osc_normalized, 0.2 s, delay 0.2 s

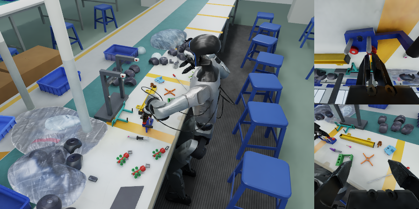R 160 -283 176, 74 32 -60, 35 -93 -6, 82. L 293 110 40, 33 -4 -94, 6 100 -2, 4. Camera -34 966 893, 22 -75 -63, -96 -28 0

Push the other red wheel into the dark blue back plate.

[0.000, 0.000, 0.000, 0.000, 0.000, 0.000, -1.00, -0.016, -0.010, 0.000, 0.001, 0.007, -0.003, 0.93]
